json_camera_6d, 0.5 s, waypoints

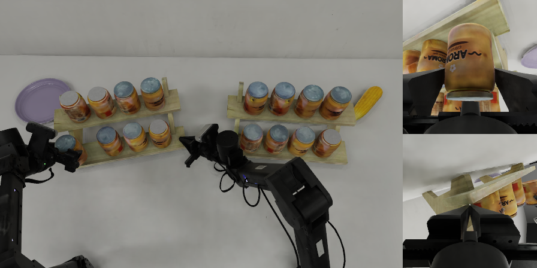R -62 18 938, -84 -30 45, -54 56 -63, 0. L -379 44 837, 24 -20 95, -94 -30 17, 65. Camera 892, -1 -47 -88
{"right": {"position": [-0.062, 0.018, 0.938], "rotation": [0.061, 0.774, 0.631, -0.538, 0.557, -0.632], "gripper": 0.000}, "left": {"position": [-0.379, 0.044, 0.837], "rotation": [-0.250, 0.933, 0.261, -0.939, -0.299, 0.172], "gripper": 0.065}}

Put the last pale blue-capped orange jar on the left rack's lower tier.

{"right": {"position": [-0.059, 0.028, 0.948], "rotation": [0.083, 0.800, 0.594, -0.546, 0.535, -0.644], "gripper": 0.000}, "left": {"position": [-0.354, 0.032, 0.879], "rotation": [-0.319, 0.898, 0.302, -0.889, -0.394, 0.233], "gripper": 0.044}}
